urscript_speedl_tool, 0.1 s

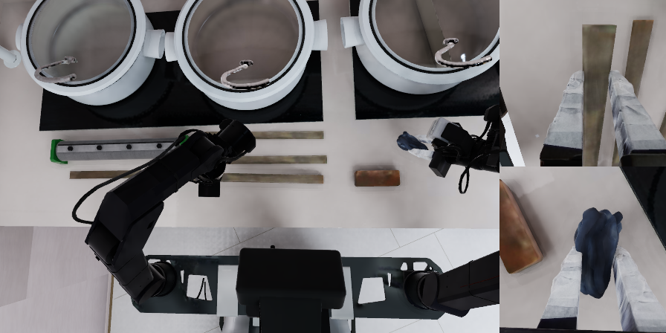R 294 786 169, -62 71 34, 48 1 87, 27. L -184 777 100, -23 97 1, 1 0 100, 21. Camera 851, -11 98 15, 99 11 0

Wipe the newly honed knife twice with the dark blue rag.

speedl(in_tool([0.057, -0.101, 0.055, 0.26, 0.02, -0.23]), a=5) # right
rq_move(255) # right
speedl(in_tool([0.000, 0.000, 0.000, 0.00, 0.00, 0.00]), a=5) # left
rq_move(255) # left
